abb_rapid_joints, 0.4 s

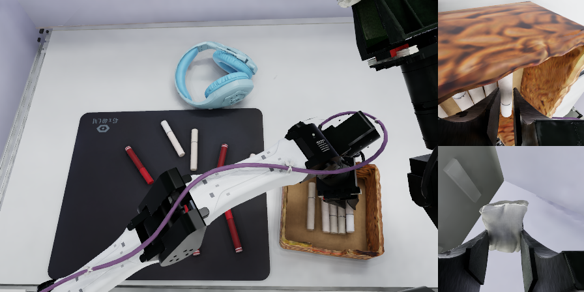R joints 12 63 49 46 -10 90, 326 -164 482, 77 36 53, 52 12 -84, 37. L joints -62 153 142 -51 14 -60, 227 -256 34, 1 -52 -85, -9 -85 52, 14. Camera 10 -17 737, 44 5 -89, 2 -100 -4
T_ROB_R: MoveAbsJ [12.0,62.6,49.0,46.3,-10.4,90.2], vmax, fine, tool0;
T_ROB_R: g_MoveTo 37.2;
T_ROB_L: MoveAbsJ [-61.6,152.7,141.7,-50.6,13.8,-59.8], vmax, fine, tool0;
T_ROB_L: g_MoveTo 14.1;

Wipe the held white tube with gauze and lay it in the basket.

T_ROB_R: g_MoveTo 0.0;
T_ROB_L: MoveAbsJ [-61.8,152.8,142.5,-51.3,13.5,-60.1], vmax, fine, tool0;
T_ROB_L: g_MoveTo 29.2;
